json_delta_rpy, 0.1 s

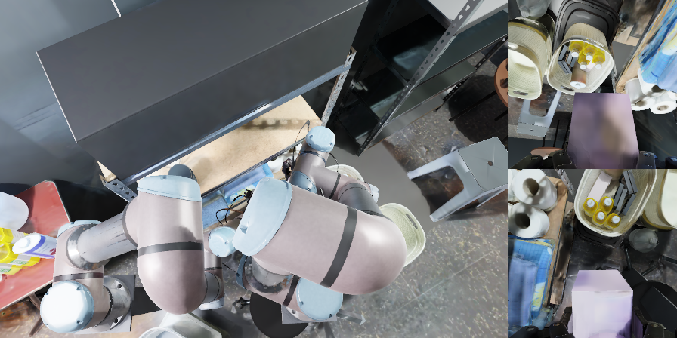R 349 -304 0, -12 13 -99, -77 -64 1, 63. L 294 -238 -22, 50 -58 -64, 75 66 0, 55. Camera 14 -145 1057, 36 -2 -93, -5 -100 0

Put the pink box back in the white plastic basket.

{"right": {"position": {"x": 0.1, "y": -0.4, "z": -0.2}, "grip": 0.26}, "left": {"position": {"x": 0.3, "y": 0.1, "z": 0.3}, "grip": 0.17}}
